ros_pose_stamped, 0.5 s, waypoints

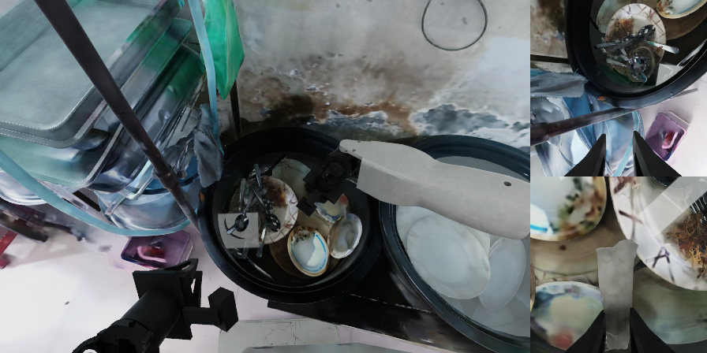R 486 -97 817, 2 16 -99, 66 74 13, 18. L 251 174 1054, 66 -25 -71, -75 -11 -66, 21. Base. Head -3 60. Camera 166 58 1511, 49 -2 -87, -3 -100 0
right_pose: {position: {x: 0.4865, y: -0.0968, z: 0.8175}, orientation: {x: -0.351, y: -0.933, z: -0.078, w: 0.020}}
right_gripper: {position: 0.0183}
left_pose: {position: {x: 0.2513, y: 0.1742, z: 1.0536}, orientation: {x: -0.659, y: 0.648, z: -0.349, w: 0.155}}
left_gripper: {position: 0.0209}
base: {forward: 0.0000, left: 0.0000, turn_left: 0.000}
head: {pan: -0.050, tilt: 1.049}

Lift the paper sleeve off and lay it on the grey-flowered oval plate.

right_pose: {position: {x: 0.4998, y: -0.1472, z: 0.7975}, orientation: {x: -0.351, y: -0.933, z: -0.078, w: 0.020}}
right_gripper: {position: 0.0126}
left_pose: {position: {x: 0.2513, y: 0.1741, z: 1.0545}, orientation: {x: -0.660, y: 0.648, z: -0.349, w: 0.154}}
left_gripper: {position: 0.0208}
base: {forward: -0.0002, left: -0.0002, turn_left: -0.001}
head: {pan: -0.048, tilt: 1.049}
